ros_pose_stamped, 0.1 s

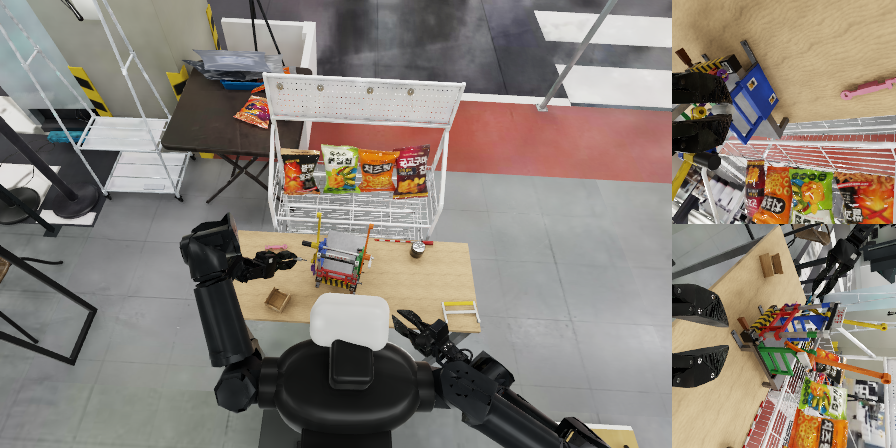R 267 -185 191, 69 59 -42, 65 -76 0, 22. L 473 173 171, 48 -61 -63, 72 -14 69, 12. Camera -125 42 1408, 52 -1 -85, 2 -100 3
right_pose: {position: {x: 0.2669, y: -0.1849, z: 0.1910}, orientation: {x: -0.791, y: -0.290, z: -0.506, w: 0.185}}
right_gripper: {position: 0.0225}
left_pose: {position: {x: 0.4731, y: 0.1732, z: 0.1712}, orientation: {x: 0.753, y: 0.497, z: 0.038, w: 0.430}}
left_gripper: {position: 0.0122}

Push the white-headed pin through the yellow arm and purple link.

right_pose: {position: {x: 0.2670, y: -0.1849, z: 0.1910}, orientation: {x: -0.791, y: -0.291, z: -0.506, w: 0.185}}
right_gripper: {position: 0.0224}
left_pose: {position: {x: 0.4735, y: 0.1647, z: 0.1760}, orientation: {x: 0.756, y: 0.487, z: 0.040, w: 0.435}}
left_gripper: {position: 0.0000}
